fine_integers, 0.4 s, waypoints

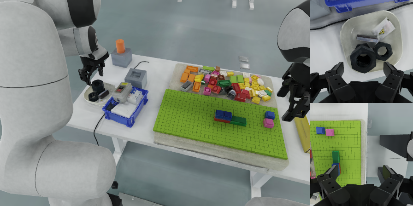R 332 -247 267, 1 1 -100, -100 -1 -1, 85. L 528 482 39, -1 0 -100, -96 27 1, 76. Camera -115 2 679, 65 18 -74, 26 -96 0
33239,-24697,26717,-22208,21997,-64,8489,52786,48202,3864,18924,-25045,-87,7581

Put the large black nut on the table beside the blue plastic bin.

33239,-24697,26716,-22208,21997,-63,8488,52707,47768,2793,20323,-23946,-70,7600
